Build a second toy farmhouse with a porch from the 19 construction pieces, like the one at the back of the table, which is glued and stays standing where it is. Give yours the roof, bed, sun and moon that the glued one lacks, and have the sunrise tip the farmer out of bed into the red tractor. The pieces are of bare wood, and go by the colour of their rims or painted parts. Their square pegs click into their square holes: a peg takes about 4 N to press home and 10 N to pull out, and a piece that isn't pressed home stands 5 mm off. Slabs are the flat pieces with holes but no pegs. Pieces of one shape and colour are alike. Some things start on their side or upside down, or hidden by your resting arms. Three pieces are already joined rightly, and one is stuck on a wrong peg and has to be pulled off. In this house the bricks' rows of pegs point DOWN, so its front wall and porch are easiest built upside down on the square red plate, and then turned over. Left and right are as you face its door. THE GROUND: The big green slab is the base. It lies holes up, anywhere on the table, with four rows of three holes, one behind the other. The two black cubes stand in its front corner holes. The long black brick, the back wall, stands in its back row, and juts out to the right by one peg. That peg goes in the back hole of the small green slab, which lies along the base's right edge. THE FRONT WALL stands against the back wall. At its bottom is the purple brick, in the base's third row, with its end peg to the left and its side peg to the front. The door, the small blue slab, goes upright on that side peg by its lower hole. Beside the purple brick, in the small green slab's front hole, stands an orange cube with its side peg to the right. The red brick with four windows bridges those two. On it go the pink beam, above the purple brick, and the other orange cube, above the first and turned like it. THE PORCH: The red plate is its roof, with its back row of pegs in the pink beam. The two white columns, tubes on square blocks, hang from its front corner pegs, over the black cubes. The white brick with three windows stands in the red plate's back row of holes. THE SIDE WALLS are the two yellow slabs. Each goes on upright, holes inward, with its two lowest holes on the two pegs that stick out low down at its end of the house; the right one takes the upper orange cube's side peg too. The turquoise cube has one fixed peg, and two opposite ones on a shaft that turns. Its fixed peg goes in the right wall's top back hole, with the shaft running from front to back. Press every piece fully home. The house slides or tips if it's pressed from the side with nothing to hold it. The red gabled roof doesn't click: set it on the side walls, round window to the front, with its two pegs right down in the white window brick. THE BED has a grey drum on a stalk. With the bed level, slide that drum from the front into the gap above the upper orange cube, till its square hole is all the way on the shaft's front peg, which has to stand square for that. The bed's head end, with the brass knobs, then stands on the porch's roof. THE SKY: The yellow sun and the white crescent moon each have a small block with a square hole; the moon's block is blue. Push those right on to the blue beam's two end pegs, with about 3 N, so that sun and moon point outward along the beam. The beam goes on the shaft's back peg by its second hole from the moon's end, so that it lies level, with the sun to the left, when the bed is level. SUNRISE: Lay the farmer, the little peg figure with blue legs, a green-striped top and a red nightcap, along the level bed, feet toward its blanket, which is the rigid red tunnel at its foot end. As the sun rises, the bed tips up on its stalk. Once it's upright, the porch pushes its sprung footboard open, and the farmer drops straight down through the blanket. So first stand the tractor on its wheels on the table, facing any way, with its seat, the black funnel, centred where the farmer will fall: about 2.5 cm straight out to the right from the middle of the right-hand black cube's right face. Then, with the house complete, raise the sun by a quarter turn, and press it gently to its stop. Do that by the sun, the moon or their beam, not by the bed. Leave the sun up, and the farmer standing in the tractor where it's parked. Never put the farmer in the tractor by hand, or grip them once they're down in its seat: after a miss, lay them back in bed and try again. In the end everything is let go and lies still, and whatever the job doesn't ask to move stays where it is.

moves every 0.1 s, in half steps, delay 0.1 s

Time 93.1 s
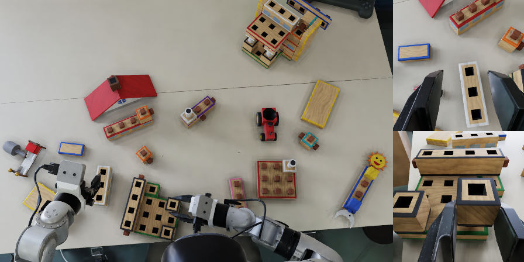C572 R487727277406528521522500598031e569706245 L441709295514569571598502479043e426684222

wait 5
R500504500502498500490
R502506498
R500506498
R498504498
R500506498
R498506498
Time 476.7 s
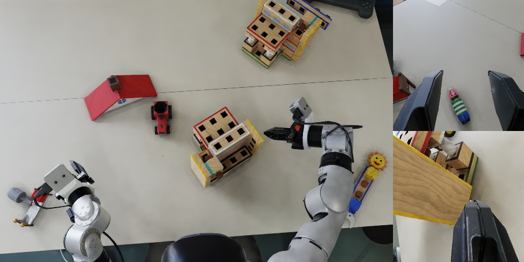C572 R546722322414546521548562562000e567684274 L424714300445547569577497564044e452713233

L539490569502540506500
L541494567502542506500
L541496563500542506500
L542498559497540508500
L538502553495540508500
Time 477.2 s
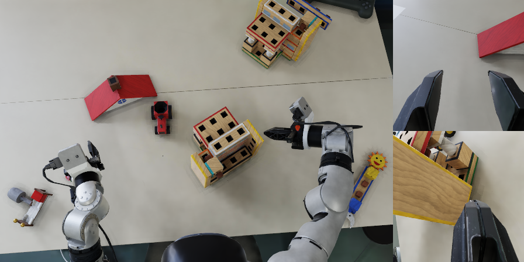C572 R546722322414546521548562562000e567684274 L434713314469545584594500535044e446709237

L537504547495540510500
L529506540493540510500
L527506536493538510500
L518506531491536511500
L516510525489536513500
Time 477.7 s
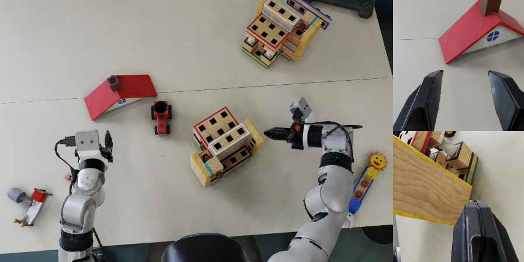C572 R546722322414546521548562562000e567684274 L442715321493549587600506505044e439704241

L505512520487536513500
L499514514485534513500
L487514507483532515500
L482516501481530515500
L466514494479528516500
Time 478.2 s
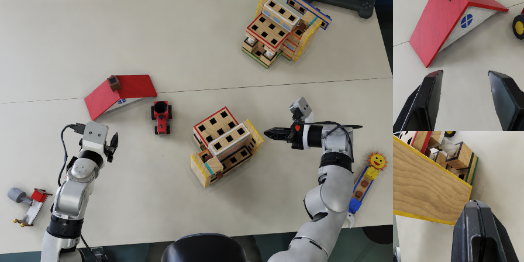C572 R546722322414546521548562562000e567684274 L446721323515562577595513471044e433694245

L457512489477526516500
L443510480473522516500
L436510471471518514500
L424500464471514514500
L419496460471510514500
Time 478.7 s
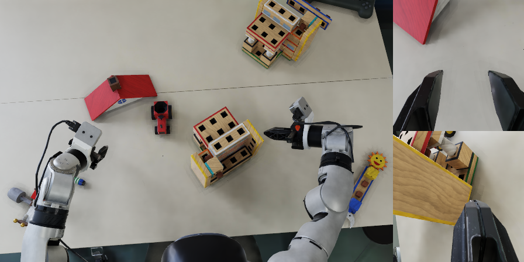C572 R546722322414546521548562562000e567684274 L438727316523580555585511448044e428684246

L434488473479506510500
L434484471481502509500
L431480463479500509500
L425476460479496510500
L427472457479494509500
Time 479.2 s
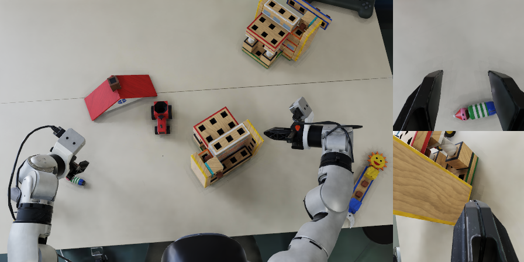C572 R546722322414546521548562562000e567684274 L426727306521591535580504441044e426677246

L429468455479492507500
L423464450479492509500
L428462447479488507500
L436462447482488505500
L445462454484486505500
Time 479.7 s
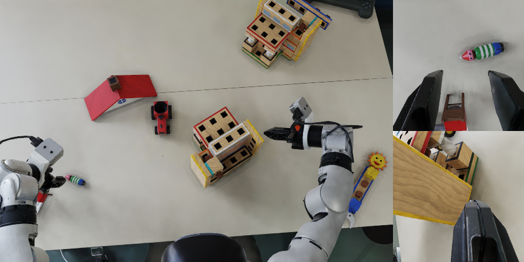C572 R546722322414546521548562562000e567684274 L415723293518597517582495443044e426672245

L450464464490488505500
L463472479496490504500
L465480483498490504500
L467484486498490504500
L465484485498490504500
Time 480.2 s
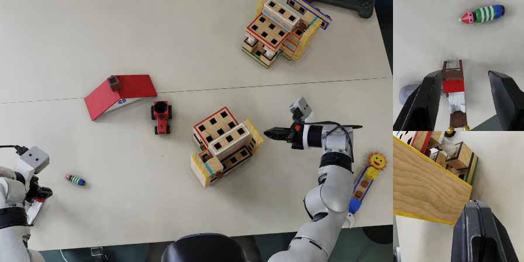C572 R546722322414546521548562562000e567684274 L410721287518598508584490446044e425670244

L467482490500490504500
L469482492500490504500
L473484492500490504500
L475486492500492502500e502484504
L475488492500492502500e502484504
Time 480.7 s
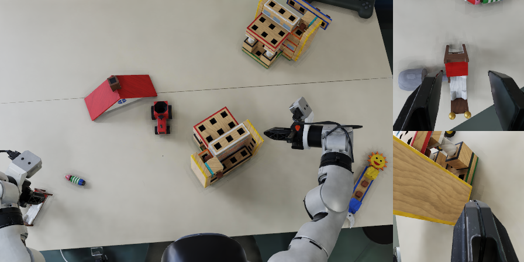C572 R546722322414546521548562562000e567684274 L406721284516599504585488449044e425670245

L479488492502492500500
L480492493502490502500
L486486503506492502500
L486486503506492502500
L486484505508492503500
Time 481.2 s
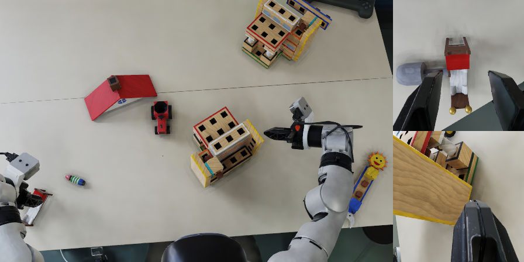C572 R546722322414546521548562562000e567684274 L405721282517599501585486450044e426668246

L486484505508492503500
L490486505506494502500
L494492504
L496494504
L496496502
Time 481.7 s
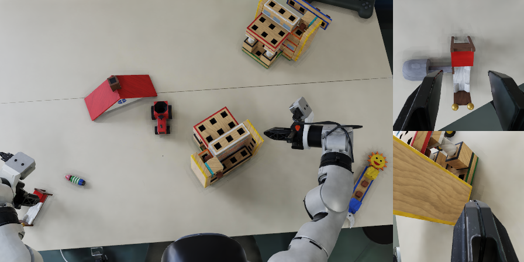C572 R546722322414546521548562562000e567684274 L404720283516599504587488452044e426668245

hold
hold
hold
L502518498502500502500
L502534496504498502500
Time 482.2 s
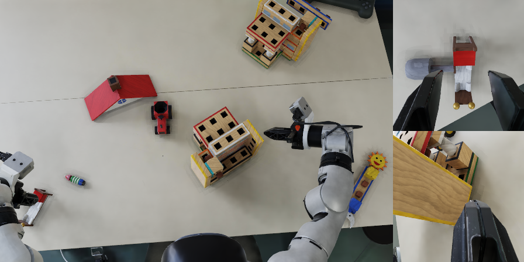C572 R546722322414546521548562562000e567684274 L403720282514599505588490453044e425668245

L506530498
L512526507
L510526505
L510530503
L510526503
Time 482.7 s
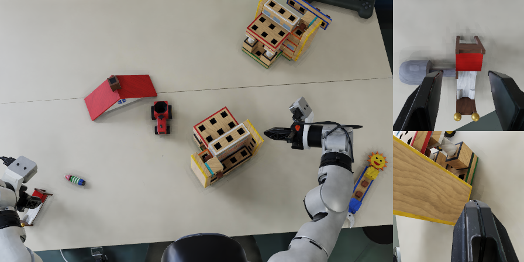C572 R546722322414546521548562562000e567684274 L403726282513599507588491454044e425670244

L510522503
L508520501
L508516503
L508516503
L504518500
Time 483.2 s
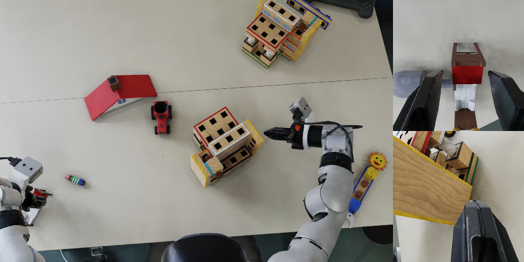C572 R546722322414546521548562562000e567684274 L404729283514599507588491453044e425671245

L504514498
L504510498500498498466
L504506498500498498466
L504504498500500498479
L504504498500500498486
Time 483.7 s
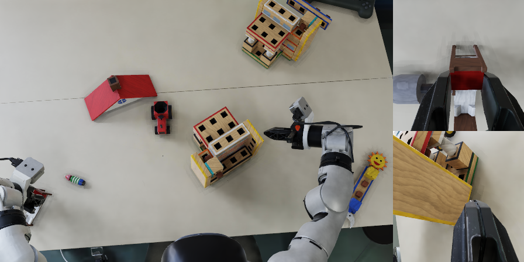C572 R546722322414546521548562562000e567684274 L404731283514599507588491453026e426672245

L504504498500500498486
L502504498500500500486
L502504498
L502504496
L500504496
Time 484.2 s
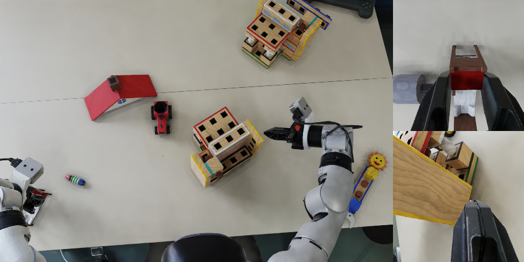C572 R546722322414546521548562562000e567684274 L404731283514599508588491454026e425672245

hold
hold
hold
L500476498
L500448498
L514408501
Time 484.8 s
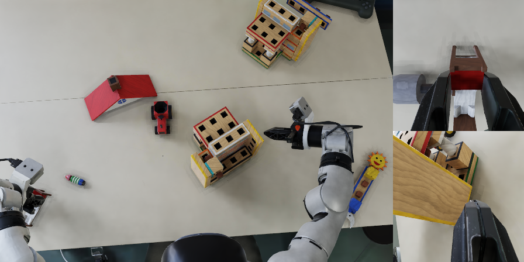C572 R546722322414546521548562562000e567684274 L404729282514599507588491454026e425671244

L526380506
L537368509
L549374512500502500490
L551414520502510502490
L547454521502520504490
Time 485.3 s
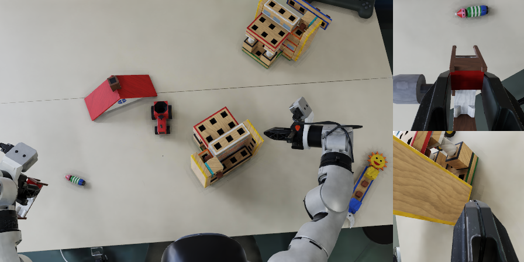C572 R546722322414546521548562562000e567684274 L412704285515598509587491452026e425661242

L550504530508530505490
L555524542516540503490
L544522533514530499490
L551512538520528495490
L559514540525526494490
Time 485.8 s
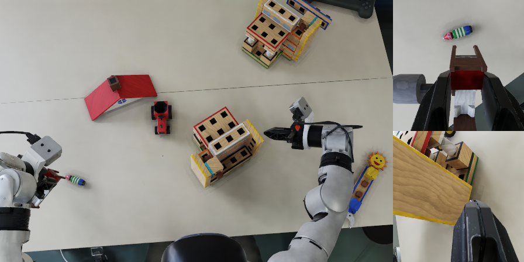C572 R546722322414546521548562562000e567684274 L421706290514598510577496436026e426660242

L561514537523526492490
L565508539527522490490
L575506540531522488490
L580506536529522486490
L584498534531520484490
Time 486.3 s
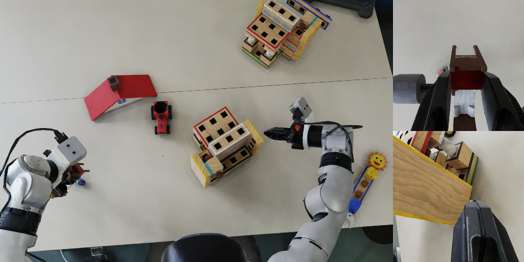C572 R546722322414546521548562562000e567684274 L433712295522595521566501425026e425661242

L586494534533516482490
L588494531532516480490
L588486531532510478490
L590482531534508478490
L586480526532506478490
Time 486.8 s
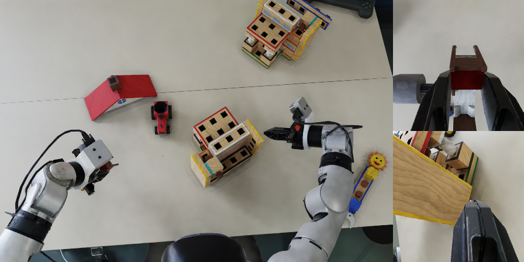C572 R546722322414546521548562562000e567684274 L451715300536585537560509421026e425663241

L589474523532504476490
L589470523534500472490
L579470520528502476490
L579462520530498472490
L581458520534492468490
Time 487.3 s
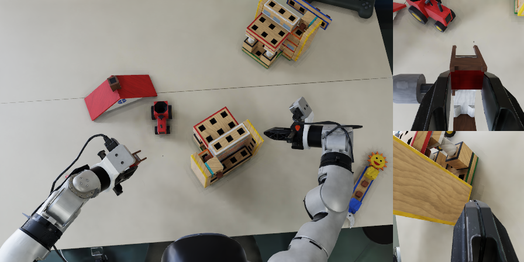C572 R546722322414546521548562562000e567684274 L465714303547572551563513423026e425665241

L563464513526496474490
L557456514526492474490
L557450516528488472490
L565446511529484464490
L557442510531480462490
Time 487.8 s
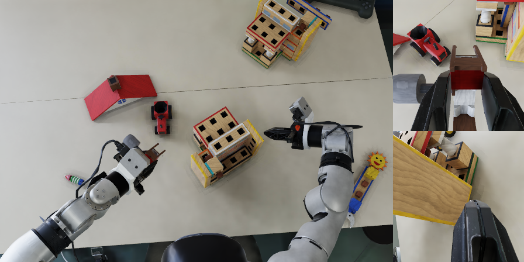C572 R546722322414546521548562562000e567684274 L479709305554550568573512433026e425670241

L543440509529478462490
L535440509527476462490
L523440508527474464490
L518444505525474466490
L506448504523472466490
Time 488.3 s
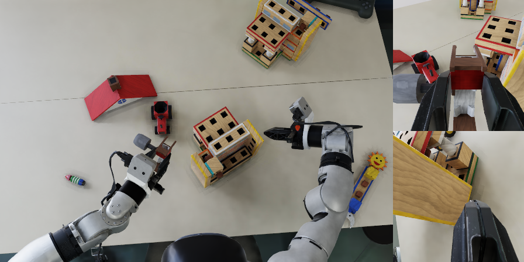C572 R546722322414546521548562562000e567684274 L484703306548529583587500450026e425678241

L500450502521472465490
L490456497517470465490
L486458495517470465490
L479464492514470467490
L475468492514470467490
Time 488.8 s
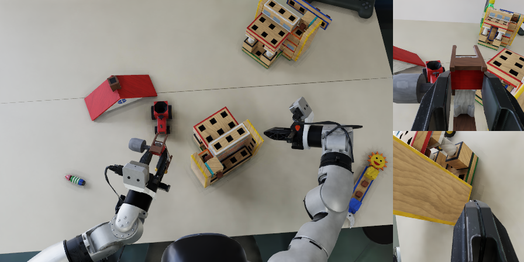C572 R546722322414546521548562562000e567684274 L480698306527512596595480476026e428688238

L467474490512468467490
L465476487513468465490
L459482487510466467490e511524483
L455484487508466467490e511520483
L475518490506476474490
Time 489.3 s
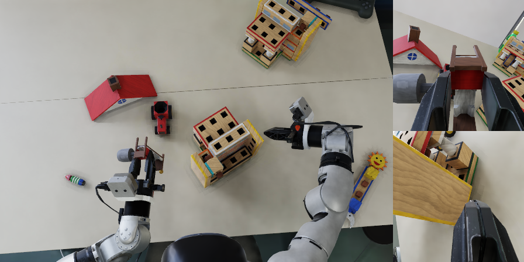C572 R546722322414546521548562562000e567684274 L471698303502506600591459501026e432696233

L496546496505484480490
L510548501507490488490
L516542501506496494490
L518534501506500498490
L518528503506502498490
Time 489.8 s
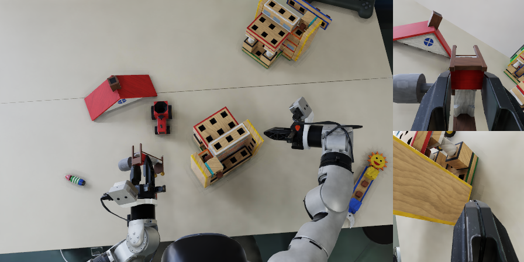C572 R546722322414546521548562562000e567684274 L471709303492507599586451510026e438704230

L516520503506504498490
L514514501506504498490
L514510499506504498490
L514506499506504498490
L514504499506504498490
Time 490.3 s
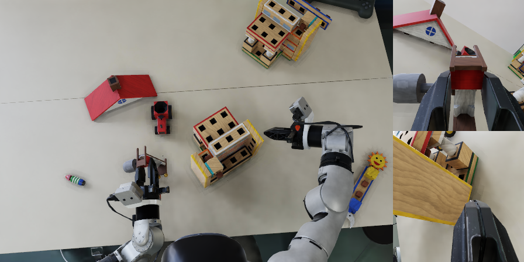C572 R546722322414546521548562562000e567684274 L472715304492507599587451510026e441707230

L514502501506504498490
L514502501506502498490
L514498499506502498490
L514492499506504496490
L512488499506504496490
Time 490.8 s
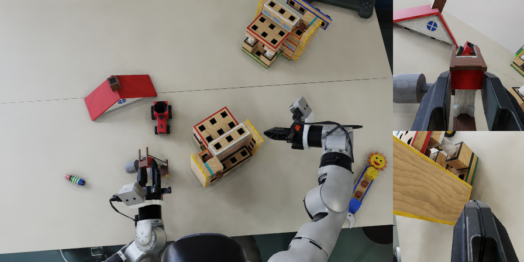C572 R546722322414546521548562562000e567684274 L473719304492506599587451510026e443708229

L512488499504504496490
L510488499504504496490
L510488499504504496490
L508488499504504496490
L506490500
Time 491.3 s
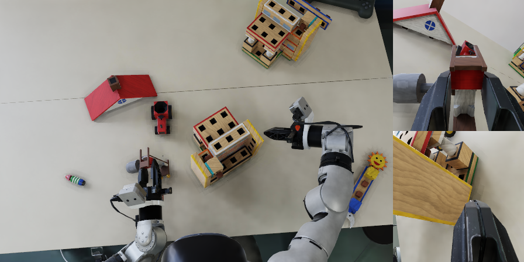C572 R546722322414546521548562562000e567684274 L473718304493506600587451509026e443708229

L504492500
L502496500
hold
hold
hold
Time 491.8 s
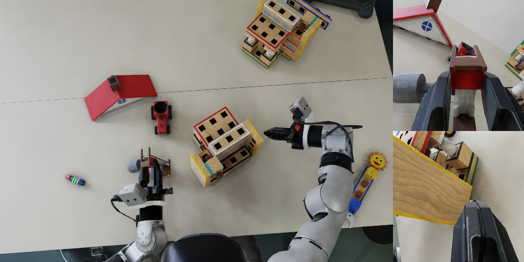C572 R546722322414546521548562562000e567684274 L474717304494505600586450508026e443708229

L500506500
L502512500
L500518500
L500518498500500502490
L498516498
L500516498
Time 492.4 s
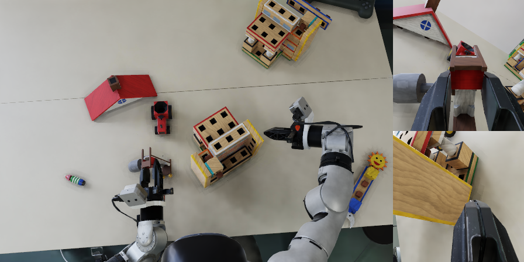C572 R546722322414546521548562562000e567684274 L474718304495503600586449506026e444709229

L498514498
L498512498
L498508498
L498510498
L498510498
L498510498
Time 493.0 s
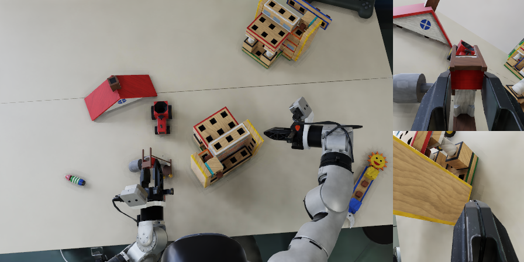C572 R546722322414546521548562562000e567684274 L474719304495502600586449506026e444709229

L498508498
L500504498
hold
hold
L500502500500500500514
L500502500500500500514
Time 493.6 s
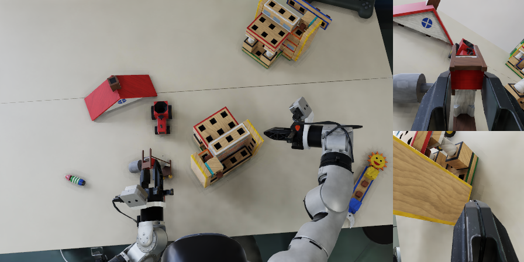C572 R546722322414546521548562562000e567684274 L474720304494503600586450506027e444709229

L500502500500500500511
hold
hold
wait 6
L499498480
L501498460
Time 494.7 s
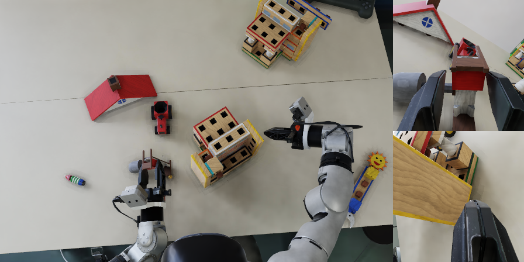C572 R546722322414546521548562562000e567684274 L474721303494504600586450507038e444709228

L504494446
L506486446
L487488459502514506500
L468488470499528514500
L455490481495538518491
